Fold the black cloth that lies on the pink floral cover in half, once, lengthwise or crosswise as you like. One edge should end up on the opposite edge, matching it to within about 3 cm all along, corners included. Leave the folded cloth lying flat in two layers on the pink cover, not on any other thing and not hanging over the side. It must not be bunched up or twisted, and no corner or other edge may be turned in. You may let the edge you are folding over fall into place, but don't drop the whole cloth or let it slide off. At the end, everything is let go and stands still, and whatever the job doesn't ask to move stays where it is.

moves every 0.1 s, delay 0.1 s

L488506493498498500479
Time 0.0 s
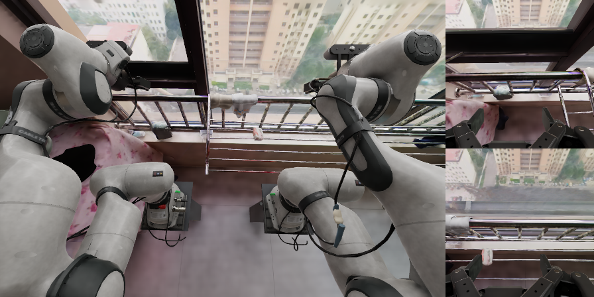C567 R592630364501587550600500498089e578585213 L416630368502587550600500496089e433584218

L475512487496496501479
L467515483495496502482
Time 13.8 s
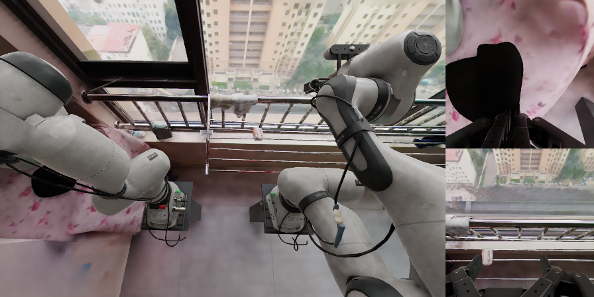C567 R592630364501587550600500498089e578585213 L315701326469593483585536538010e405559292

L488469492510495485491
L489474493509495486491
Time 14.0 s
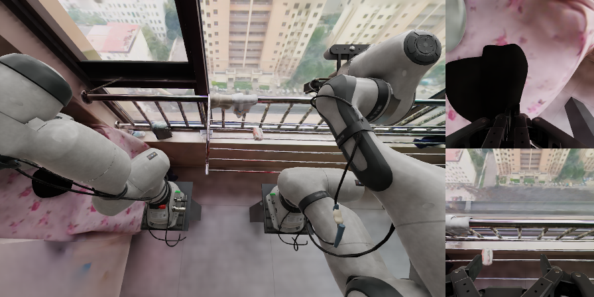C567 R592630364501587550600500498089e578585213 L312693324481598489587522544009e407558289

L488481495510495486491
L484482491511495486491
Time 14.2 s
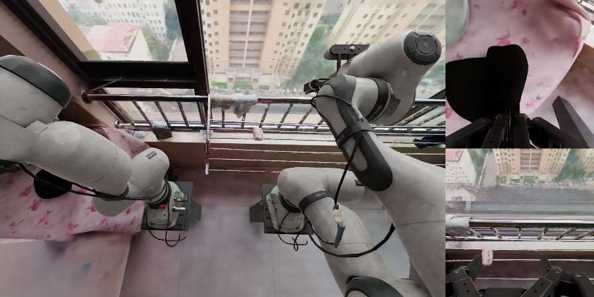C567 R592630364501587550600500498089e578585213 L310688323491599495587510549009e407558288

L483484487511495486491
L483487488511495486491
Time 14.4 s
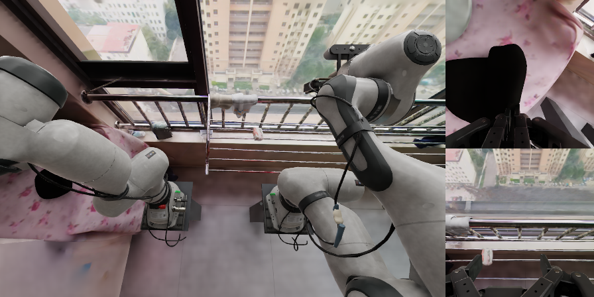C567 R592630364501587550600500498089e578585213 L306685319501600503585498553009e405559288

L483489488512495486491
L482491485512495486491
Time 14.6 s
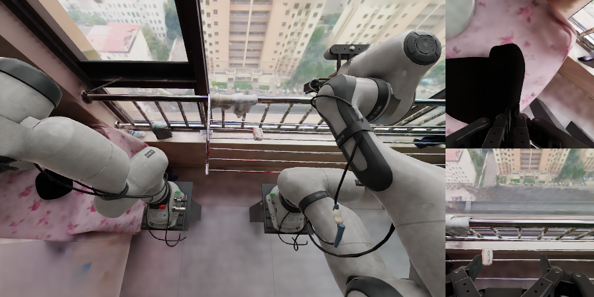C567 R592630364501587550600500498089e578585213 L303682316511599512582484556009e400561289

L482492484512496486491
L481493486513497486491
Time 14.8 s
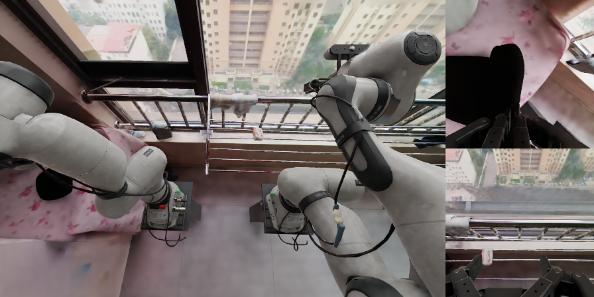C567 R592630364501587550600500498089e578585213 L301681313518597519578475557009e395563290

L478497484513497485491
L475500481513497485491
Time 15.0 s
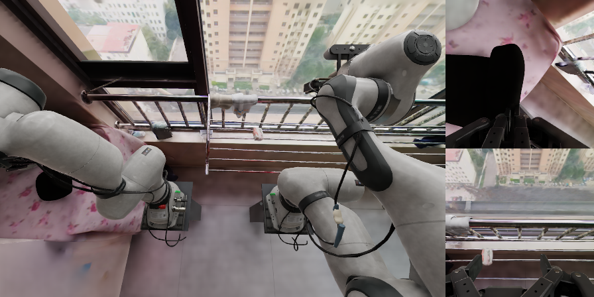C567 R592630364501587550600500498089e578585213 L296680308529591530572458555009e385569291

L472505481511499486491
L471507483511500487491
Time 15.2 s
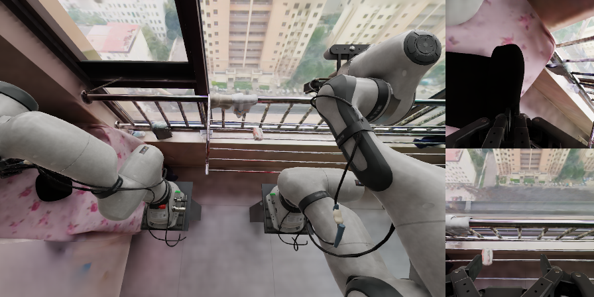C567 R592630364501587550600500498089e578585213 L291681303538584538566446552009e374577289

L481505492506501492491
L482509491505501495491
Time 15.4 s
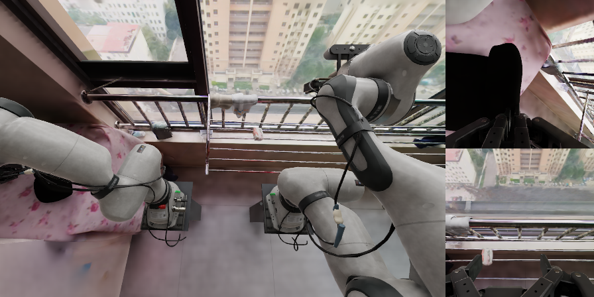C567 R592630364501587550600500498089e578585213 L286683300544579543562439549009e366584288

L482512490505500495491
L485511491504500495491
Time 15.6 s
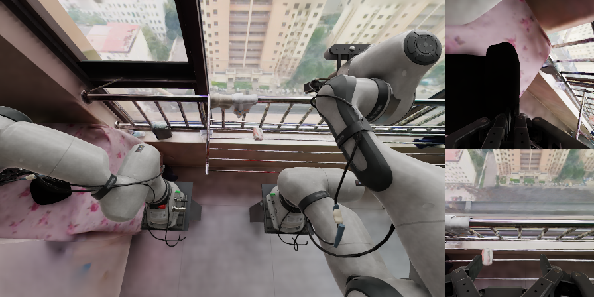C567 R592630364501587550600500498089e578585213 L284684299545578544561437548009e362589286

L486516491503500496491
L488513497502501497491
